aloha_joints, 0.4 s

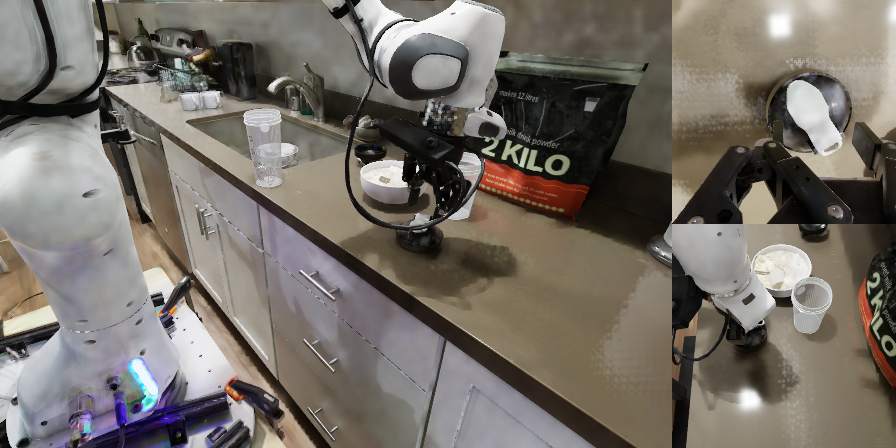R joints -3 9 -14 -124 12 130 -18, 530 -126 75, -1 13 -99, 10 99 13, 62. Camera -2 -502 415, 55 66 -51, 77 -64 0
[-0.046, 0.157, -0.237, -2.163, 0.218, 2.276, -0.308, 0.71]

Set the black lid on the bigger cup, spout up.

[-0.016, 0.197, -0.182, -2.131, 0.062, 2.331, -0.665, 0.82]
